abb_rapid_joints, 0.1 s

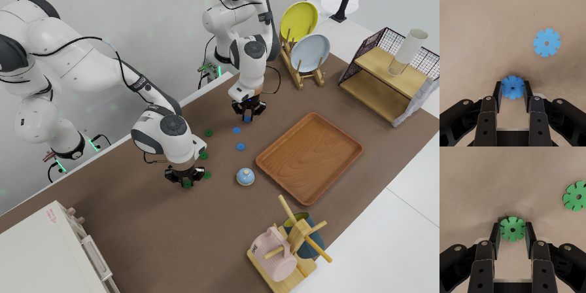R joints 55 7 -27 -135 5 143 -117, 444 -167 20, 0 1 -100, 60 80 0, 32. L joints -14 -8 -24 -152 -5 145 19, 365 210 20, 1 0 -100, -72 -69 -1, 32. Camera 877 -376 957, -42 36 -83, 65 76 -1
T_ROB_R: MoveAbsJ [55.4,7.3,-26.7,-134.8,5.0,142.5,-117.0], vmax, fine, tool0;
T_ROB_R: g_MoveTo 31.9;
T_ROB_L: MoveAbsJ [-13.8,-8.1,-23.7,-151.9,-5.5,145.5,19.0], vmax, fine, tool0;
T_ROB_L: g_MoveTo 31.9;

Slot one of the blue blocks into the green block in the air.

T_ROB_R: MoveAbsJ [55.4,7.3,-26.7,-134.9,5.0,142.5,-117.0], vmax, fine, tool0;
T_ROB_R: g_MoveTo 0.0;
T_ROB_L: MoveAbsJ [-13.5,-6.9,-23.6,-150.6,-5.1,145.1,18.4], vmax, fine, tool0;
T_ROB_L: g_MoveTo 0.4;
